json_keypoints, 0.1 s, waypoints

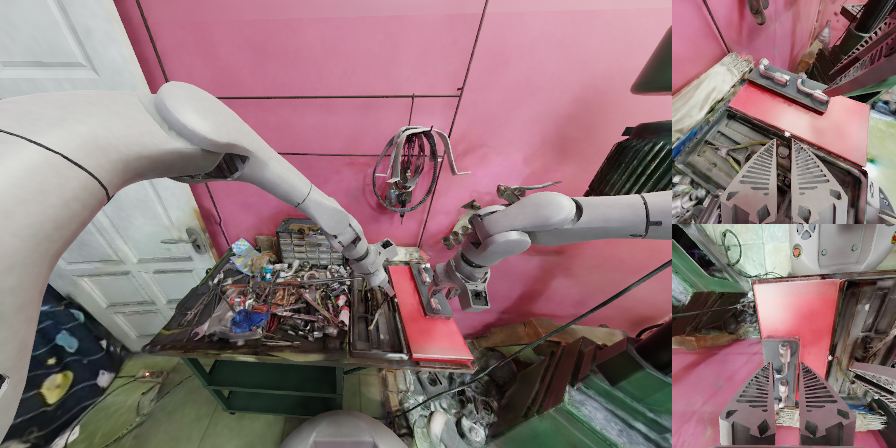R 460 -309 138, 33 -8 -94, 10 99 -5, 45. L 507 -159 108, 19 -49 -85, -92 -38 2, 23. Base. Camera 46 24 649, 86 1 -50, 1 -100 0
{"right": {"points": [419.8, -299.3, 251.0, 456.8, -341.5, 140.1, 463.0, -277.0, 136.6]}, "left": {"points": [485.0, -99.9, 210.2, 487.4, -167.4, 108.6, 527.4, -150.7, 107.7]}, "base": [0.0, 0.0, 0.000]}

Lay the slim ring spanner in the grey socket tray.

{"right": {"points": [420.5, -299.3, 251.3, 456.7, -342.1, 140.1, 463.2, -276.4, 136.6]}, "left": {"points": [474.4, -102.1, 200.6, 481.6, -162.6, 95.9, 510.8, -148.4, 94.8]}, "base": [-0.4, 0.6, -0.001]}
